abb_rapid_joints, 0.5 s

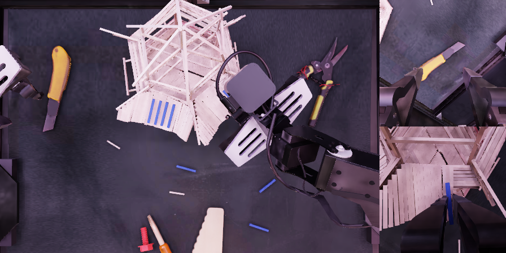R joints -18 -3 26 -32 35 48, 202 -76 169, 46 42 -78, 69 -72 2, 2. L joints 46 -16 25 0 81 -85, 188 273 196, -1 -2 -100, -64 77 -1, 56. Camera 146 -8 698, 2 1 -100, -1 -100 -1
T_ROB_R: MoveAbsJ [-17.5,-3.2,26.3,-31.6,35.3,48.5], vmax, fine, tool0;
T_ROB_R: g_MoveTo 2.4;
T_ROB_L: MoveAbsJ [46.2,-16.1,25.2,0.3,80.7,-85.5], vmax, fine, tool0;
T_ROB_L: g_MoveTo 56.3;

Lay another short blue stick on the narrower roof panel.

T_ROB_R: MoveAbsJ [-17.4,-3.5,25.1,-32.2,34.9,49.2], vmax, fine, tool0;
T_ROB_R: g_MoveTo 0.7;
T_ROB_L: g_MoveTo 57.3;
